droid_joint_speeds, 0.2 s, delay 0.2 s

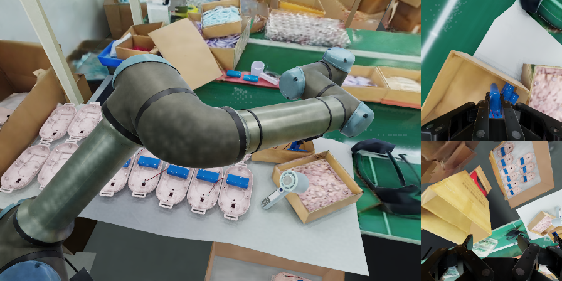R joints 45 -128 110 -95 -71 -41, 370 -362 428, 48 -2 -87, 0 100 -2, 87. L joints 72 -39 53 -100 -88 -175, 796 201 66, -6 5 -100, -38 -92 -3, 19. Camera 147 1 749, 48 45 -75, 69 -73 1

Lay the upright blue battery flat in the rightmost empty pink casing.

[0.00, 0.00, 0.00, 0.00, 0.00, 0.00, 0.00, -0.04, -0.11, 0.15, -0.11, 0.16, 0.09, 1.00]
